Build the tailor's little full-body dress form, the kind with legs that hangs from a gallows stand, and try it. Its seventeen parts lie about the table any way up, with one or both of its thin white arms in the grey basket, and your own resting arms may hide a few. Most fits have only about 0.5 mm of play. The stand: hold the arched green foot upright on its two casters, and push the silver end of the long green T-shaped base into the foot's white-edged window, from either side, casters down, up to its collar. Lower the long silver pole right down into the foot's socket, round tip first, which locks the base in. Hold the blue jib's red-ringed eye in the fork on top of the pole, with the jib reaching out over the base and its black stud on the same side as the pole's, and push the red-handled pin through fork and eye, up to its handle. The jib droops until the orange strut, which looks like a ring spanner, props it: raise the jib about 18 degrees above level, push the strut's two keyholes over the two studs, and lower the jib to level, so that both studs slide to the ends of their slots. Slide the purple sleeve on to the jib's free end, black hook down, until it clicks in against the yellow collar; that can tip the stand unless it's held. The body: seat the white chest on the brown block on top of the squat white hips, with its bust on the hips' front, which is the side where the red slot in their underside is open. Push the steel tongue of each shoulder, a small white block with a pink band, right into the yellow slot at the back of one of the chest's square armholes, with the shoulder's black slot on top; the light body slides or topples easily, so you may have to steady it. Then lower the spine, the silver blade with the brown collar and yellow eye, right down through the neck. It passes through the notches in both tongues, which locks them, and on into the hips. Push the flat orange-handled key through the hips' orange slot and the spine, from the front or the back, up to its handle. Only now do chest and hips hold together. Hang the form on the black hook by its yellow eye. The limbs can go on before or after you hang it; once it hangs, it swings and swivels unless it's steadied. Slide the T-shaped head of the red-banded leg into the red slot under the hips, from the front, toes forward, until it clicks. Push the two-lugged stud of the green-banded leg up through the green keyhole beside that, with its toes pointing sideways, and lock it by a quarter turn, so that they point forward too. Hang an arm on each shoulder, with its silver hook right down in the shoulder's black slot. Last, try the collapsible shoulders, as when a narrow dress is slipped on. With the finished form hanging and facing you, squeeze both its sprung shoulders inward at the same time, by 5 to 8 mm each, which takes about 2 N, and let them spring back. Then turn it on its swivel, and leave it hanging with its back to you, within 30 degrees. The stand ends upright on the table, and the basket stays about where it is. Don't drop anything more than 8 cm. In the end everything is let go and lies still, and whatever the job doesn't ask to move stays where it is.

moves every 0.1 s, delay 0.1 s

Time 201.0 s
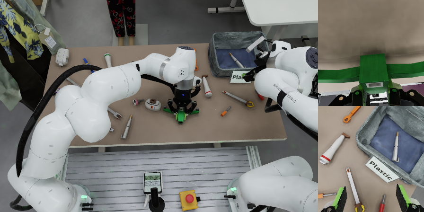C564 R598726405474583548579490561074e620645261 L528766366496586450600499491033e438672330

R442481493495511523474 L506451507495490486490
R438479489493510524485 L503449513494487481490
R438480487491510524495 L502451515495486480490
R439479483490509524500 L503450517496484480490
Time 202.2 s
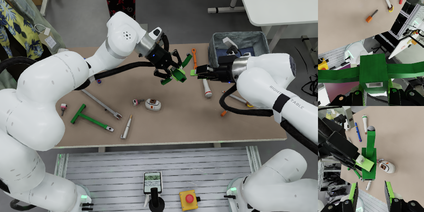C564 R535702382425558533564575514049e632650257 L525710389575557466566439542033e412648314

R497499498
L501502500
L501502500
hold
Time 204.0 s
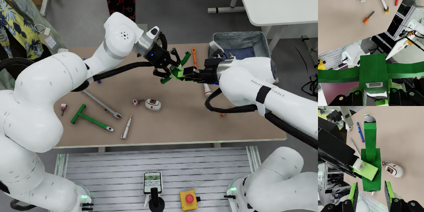C564 R524709386425557533564576513049e630645269 L525710389575557466566438542033e411648313

R499501502
R499500501500500501460
R499500501500500501460
R500500501500500500460
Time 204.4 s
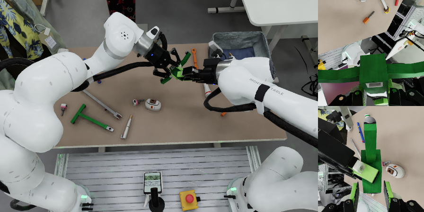C564 R523709386425557533563577512036e629645270 L525710389575557466566438542033e411648313

R500500501500500500464
R499500501500500500469
R499500501500500500469
R499500501500500500469
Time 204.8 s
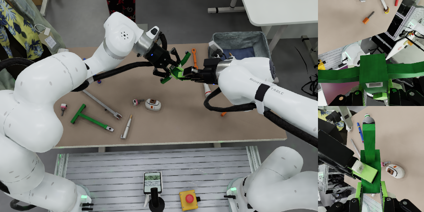C564 R523709387425557533563577512031e629645270 L525710390575557466566438542033e411648313

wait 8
L501500499500500500516
L501500499500500500516
L501500499500500500516
L499500501500500500509
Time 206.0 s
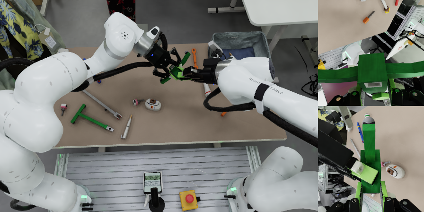C564 R523710387425557533563576512031e629645271 L525710389575557466566438542048e411648313

R501499499 L497500503
hold
hold
hold
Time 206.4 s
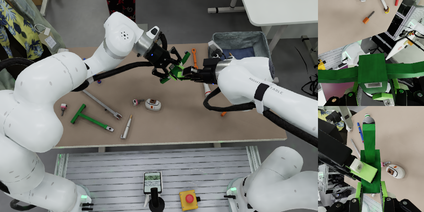C564 R523709387425557533563577512031e629645271 L525710389575557466566438542048e411648313

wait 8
L487490507
L474481513
L455490518499497503483
L447507518497495507483
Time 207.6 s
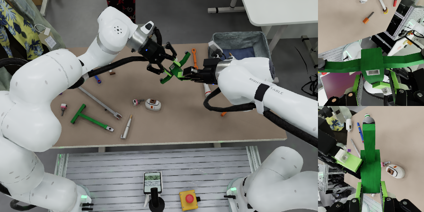C564 R523709386425557533563577512031e629645271 L514705394575558467566439544045e409647312

L444525515496493509486
L443528513496492509495
L440529508496492509500
L439527505496492509500
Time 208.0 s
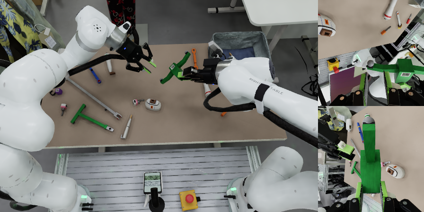C564 R523709386425557533563577512031e629645271 L489717400570565471568451555031e404645309

L439526502495492509500
L439526499495492509500
L439526494494491509500
L438525491494491508500
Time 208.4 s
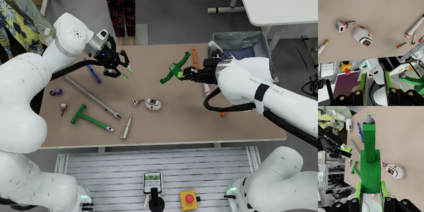C564 R523709386425557533563577512031e629645271 L463728400565572474565465568031e400643305

L439524486494492507500
L439524484493491507500
L441523479493491507500
L442522475492491507500
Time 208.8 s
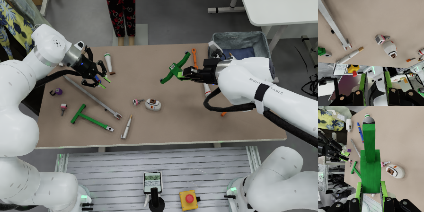C564 R523709386425557533563577512031e629645271 L437739393561575475558480579031e396642299

L445520469492491506500
L447520467492491505500
L457518468493492504500
L464515470493493503500
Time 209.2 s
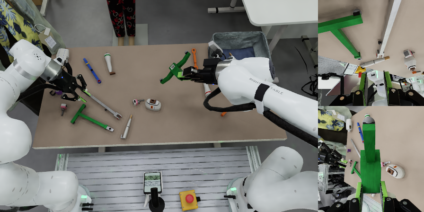C564 R523709386425557533563577512031e629645271 L414747379559576473548494588031e393641293

L476510478495495503500
L482507483497497502500
L493503492
L498501496
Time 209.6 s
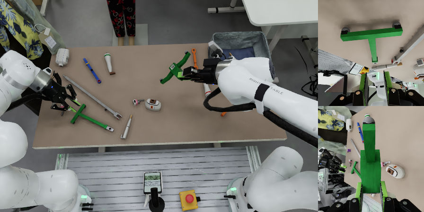C564 R523709386425557533563577512031e629645271 L407750372559576472543500590031e392640290

hold
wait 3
L507508497
L513515495499501499500
L517521494
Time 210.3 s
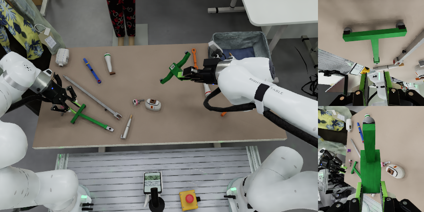C564 R523709386425557533563577512031e629645271 L410753370559576471544500590031e392640290

L516521496
L516520495
L517520494501500499500
L516520494
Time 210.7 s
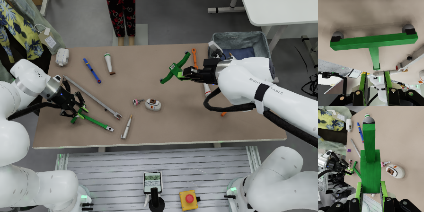C564 R523709386425557533563577512031e629645271 L417761368559575470545500589031e393640292

L514520494
L513517495
L512515496
L509511498
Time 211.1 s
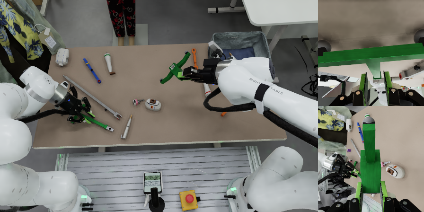C564 R523709386425557533563577512031e629645271 L422769365559575470545500589031e394641294

L507509498
L504505500
L502502501
L500501502500500500469
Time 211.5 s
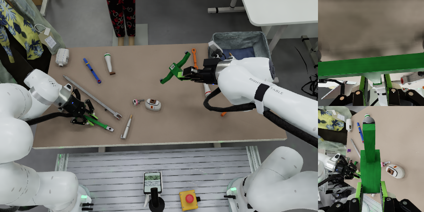C564 R523709386425557533563577512031e629645271 L424771365559575471545500590031e394641295

L500500501500500500469
L500501501500500500472
L500500501500500500482
L500500501500500500485
